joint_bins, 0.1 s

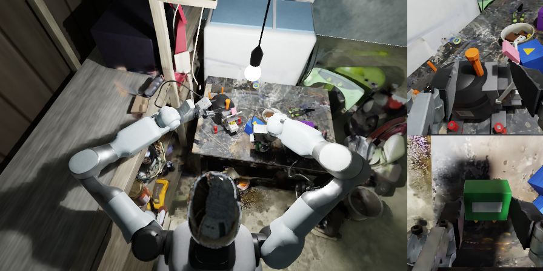R joints 80 57 -130 94 61 -18 -44, 524 -258 61, 16 7 -98, 99 -4 16, 40. L joints 127 44 -105 -98 -86 20 7, 635 -16 283, 59 -69 -41, -80 -52 -28, 50. Camera -97 19 1188, 52 2 -85, 3 -100 -1

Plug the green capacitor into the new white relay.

129 114 133 138 139 127 146 74 128 128 128 128 128 128 128 139
